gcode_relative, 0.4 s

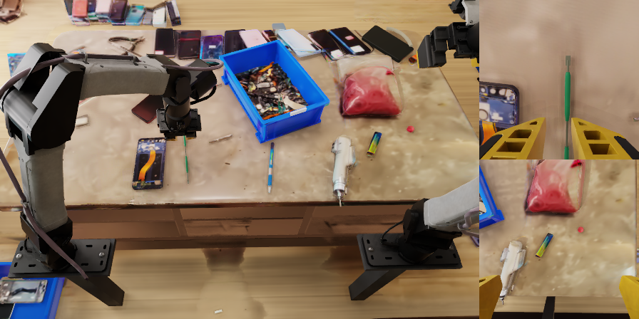R 273 -422 297, 44 0 -90, 1 -100 1, 94. L 304 142 38, 20 9 -98, 13 -99 -7, 20. Camera -251 7 727, 57 -2 -82, -2 -100 1

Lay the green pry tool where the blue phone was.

T2 G91 G1 X-17.0 Y13.5 Z53.0 A0.5 B0.7 C0.0 S49.7
